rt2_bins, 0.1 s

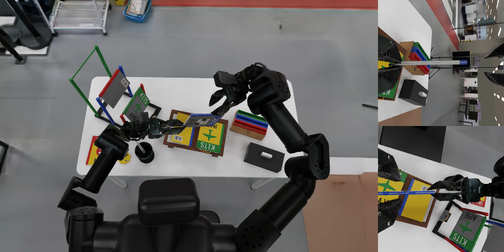R 490 -150 381, -10 52 -85, 98 19 -1, 30. L 469 -33 233, 19 -95 -23, -98 -20 0, 3. Camera 35 -48 1315, 37 -1 -93, 2 -100 2

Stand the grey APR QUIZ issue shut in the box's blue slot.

0 128 127 128 127 128 128 172 129 129 129 128 128 129 255
